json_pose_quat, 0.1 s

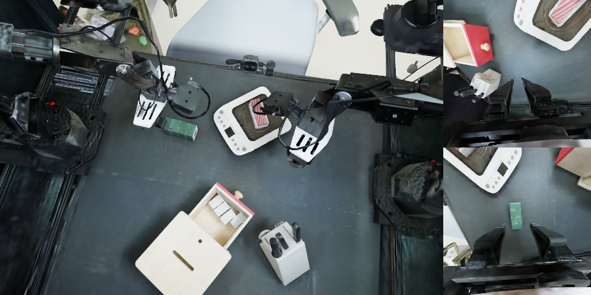R -75 -171 110, 4 26 -96, 99 -17 -1, 54. L -4 137 137, 29 -11 -95, -86 41 -31, 15. Camera 178 -6 745, -29 -4 -96, -16 99 0
{"right": {"position": [-0.075, -0.171, 0.110], "rotation": [0.090, -0.758, -0.638, -0.099], "gripper": 0.054}, "left": {"position": [-0.004, 0.137, 0.137], "rotation": [0.093, -0.529, 0.834, -0.125], "gripper": 0.015}}

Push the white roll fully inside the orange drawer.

{"right": {"position": [-0.080, -0.182, 0.099], "rotation": [0.084, -0.759, -0.638, -0.100], "gripper": 0.060}, "left": {"position": [0.015, 0.112, 0.142], "rotation": [0.075, -0.514, 0.848, -0.102], "gripper": 0.028}}
